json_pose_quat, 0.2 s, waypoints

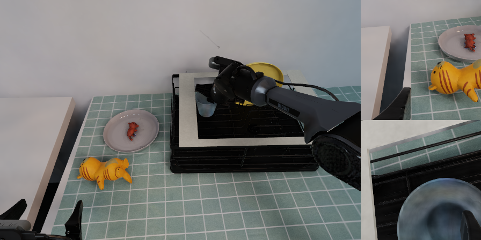R 536 -64 102, 60 4 -80, -20 -96 -20, 18. L 177 307 159, 95 5 -31, 0 -99 -13, 100. Camera 19 34 577, 67 3 -74, 0 -100 -4
{"right": {"position": [0.536, -0.064, 0.102], "rotation": [0.065, -0.940, 0.129, -0.309], "gripper": 0.018}, "left": {"position": [0.177, 0.307, 0.159], "rotation": [0.056, -0.809, 0.038, -0.584], "gripper": 0.100}}

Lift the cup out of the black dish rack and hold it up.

{"right": {"position": [0.538, -0.069, 0.096], "rotation": [0.056, -0.942, 0.129, -0.305], "gripper": 0.005}, "left": {"rotation": [0.055, -0.809, 0.037, -0.584]}}
